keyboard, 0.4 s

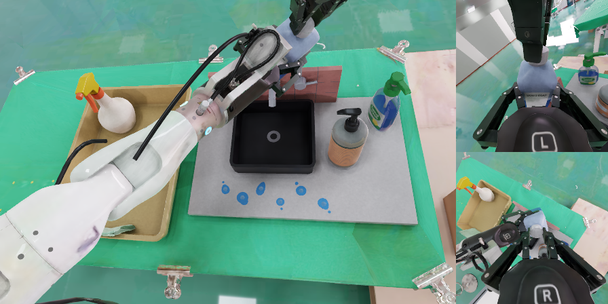R 56 381 420, -31 88 35, 89 14 44, 32. L 40 458 459, 61 27 75, 60 47 -65, 61. Camera 700, -17 88 45, 98 19 0

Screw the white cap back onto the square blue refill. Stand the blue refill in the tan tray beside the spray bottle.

R> d1 f1 k10 e27 j11 x32 L> d1 r2 x39
